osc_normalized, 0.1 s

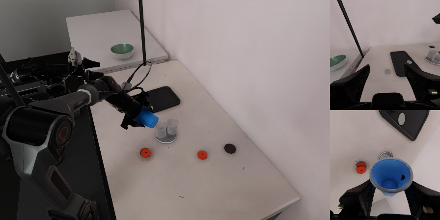R 294 -71 147, 57 5 -82, 74 39 54, 58. L 184 294 165, 97 0 -26, 0 -100 0, 94. Camera 142 -600 702, 29 67 -69, 92 -39 0

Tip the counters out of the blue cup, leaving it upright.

[0.006, 0.084, 0.006, 0.106, 0.028, -0.013, 0.14, 0.000, 0.000, 0.000, 0.000, 0.000, 0.000, -1.00]
